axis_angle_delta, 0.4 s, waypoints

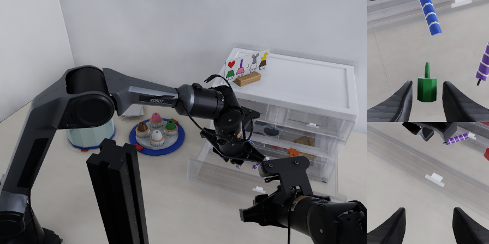R 218 -155 148, 59 38 -71, 54 -84 -1, 46. L 355 -51 100, 33 -9 -94, -26 -97 0, 28. Camera -199 -140 657, 72 30 -62, 38 -93 0

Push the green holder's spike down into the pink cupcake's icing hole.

right position: -0.1 0.1 0.0; rotation: -0.49 -0.11 0.86 0.5; gripper: 4.6
left position: 0.3 0.9 2.6; rotation: -0.38 0.61 0.69 0.7; gripper: 1.2
